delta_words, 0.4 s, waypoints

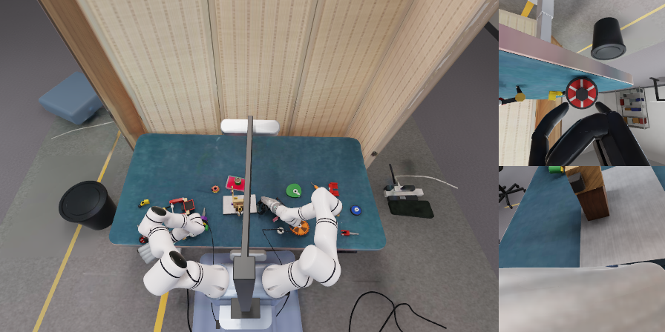R 53 1292 536, -80 54 -26, -7 34 94, 0, tips -20 101 109, -41 103 141, -35 73 84, -48 74 69, -61 80 56. L -479 1248 353, -57 49 66, -76 -2 -65, 36, tips 29 89 118, 53 123 138, 44 73 82, 57 75 69, 70 80 55. Camera 1303, 1 84 54, 100 -1 0

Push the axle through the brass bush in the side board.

R right 1 down 4 away 4 tipnear 1 ccw 3 tipleft 1t500500500i500500500 L right 0 tipaway 0 close 1i500500500
